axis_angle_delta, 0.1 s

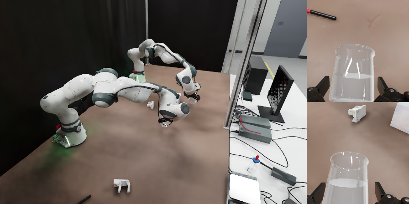R 532 -138 42, -49 47 -74, 69 72 0, 88. L 675 281 38, 15 58 -80, 97 -25 0, 88. Camera 838 -1166 854, -31 80 -52, 93 37 0

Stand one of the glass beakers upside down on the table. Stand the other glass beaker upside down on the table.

right gripper: 8.8
left position: -0.2 0.1 0.1; rotation: 0.11 0.85 -0.52 0.2
